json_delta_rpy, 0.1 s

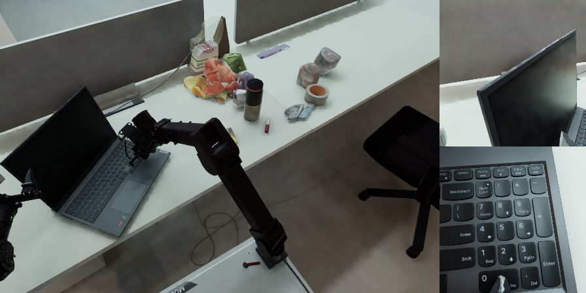R 547 -101 33, 50 34 -79, 55 -84 -1, 0. L 471 240 228, 95 -32 -2, -32 -95 2, 87. Camera -183 -14 852, 56 -34 -76, -52 -86 0

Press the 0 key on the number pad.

{"right": {"position": {"x": -1.3, "y": -1.6, "z": -3.2}, "rotation": {"roll": 0.1, "pitch": -0.1, "yaw": 0.0}}, "left": {"grip": 0.99}}
